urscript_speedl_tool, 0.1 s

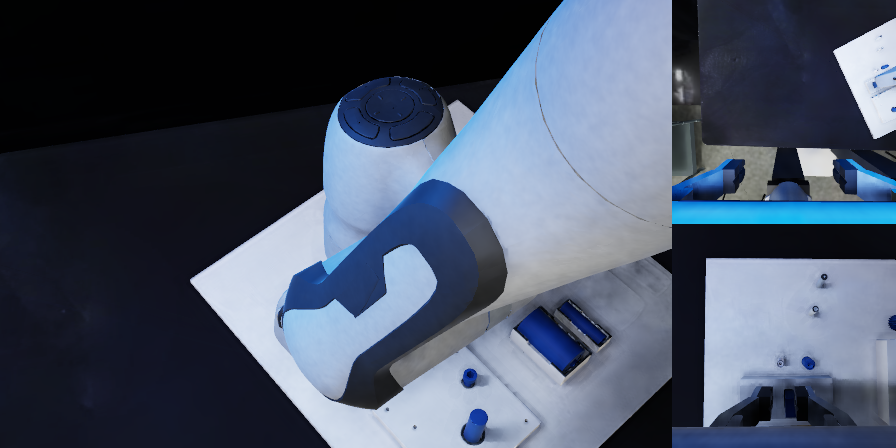R 33 693 373, -1 100 3, 77 -2 64, 19. L -269 443 133, 1 100 -4, 97 0 23, 78. Camera 750, 0 83 56, 100 0 0

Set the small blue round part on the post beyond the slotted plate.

speedl(in_tool([0.033, 0.050, 0.001, 0.00, 0.00, 0.00]), a=5) # right
rq_move(194) # right
speedl(in_tool([0.000, 0.000, 0.000, 0.00, 0.00, 0.00]), a=5) # left
rq_move(0) # left
